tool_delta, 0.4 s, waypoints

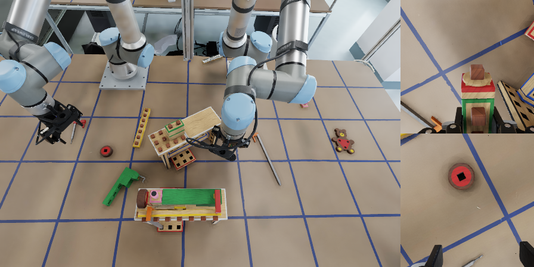R -479 668 371, 0 100 -1, -43 0 -90, 86. L 139 639 332, 11 97 23, -90 0 44, 32. Camera 809, 4 87 50, 100 -4 0

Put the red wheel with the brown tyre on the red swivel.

R585478568500500458501 L510595392512499544468
